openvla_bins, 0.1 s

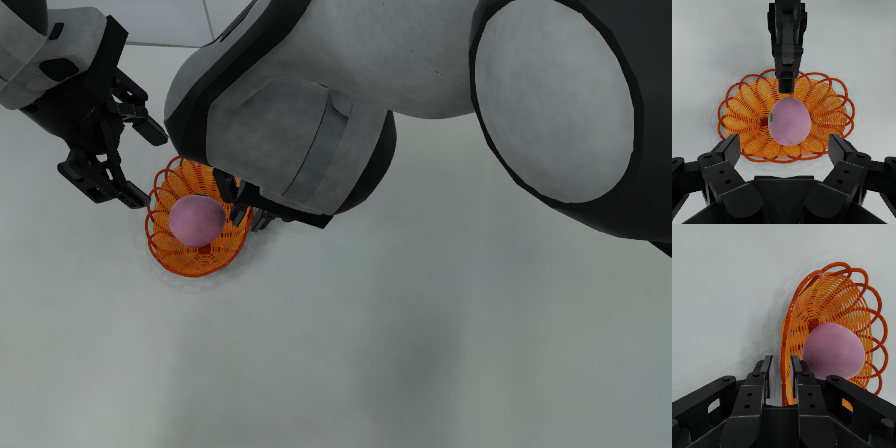R -99 -11 888, -40 47 78, -91 -30 -29, 17. L -203 -60 837, 50 52 69, -9 83 -55, 78. Camera 772, 0 -55 -83

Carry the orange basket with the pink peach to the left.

128 128 128 129 128 127 67 128 128 128 128 128 128 236
